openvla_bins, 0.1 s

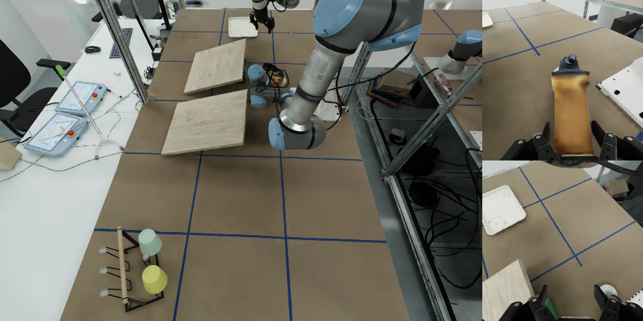R 132 -762 1441, 20 30 93, 84 44 -32, 83. L 176 -425 1478, 35 1 94, 84 43 -32, 75. Camera 1000, -1 -57 -82

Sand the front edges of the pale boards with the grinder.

128 128 128 128 128 128 241 127 127 124 128 128 128 218
